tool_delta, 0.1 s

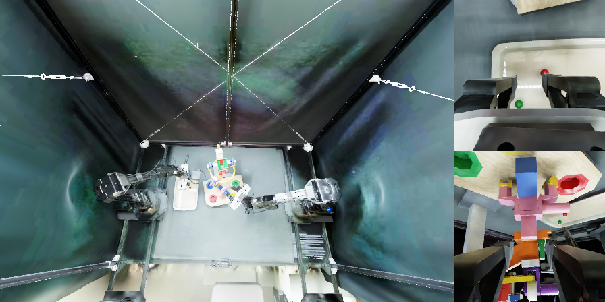R 34 1089 278, -58 68 44, -62 -2 -78, 32. L -214 1178 357, 25 97 -1, -2 -1 -100, 29. Camera 1240, 2 90 44, 100 -2 0

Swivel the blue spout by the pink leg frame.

R502500503501501499501 L500500500500500500501
